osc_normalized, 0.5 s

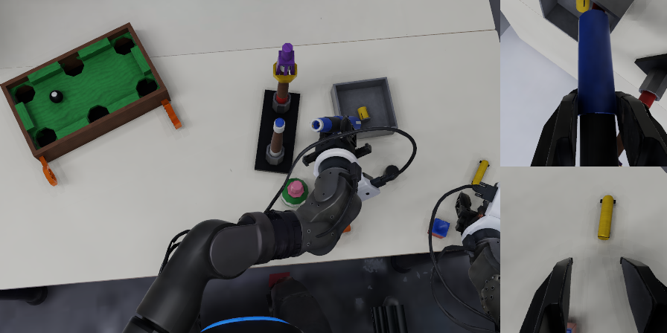R 226 -387 43, 69 -23 -68, -42 -90 -12, 34. L 357 -169 106, 81 -21 -55, -18 80 -57, 28. Camera 75 -3 946, 26 -3 -96, -10 -100 0

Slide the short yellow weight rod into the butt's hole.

[0.064, -0.033, -0.030, -0.091, 0.015, -0.175, 0.17, 0.002, 0.001, 0.000, 0.000, -0.004, 0.003, 1.00]
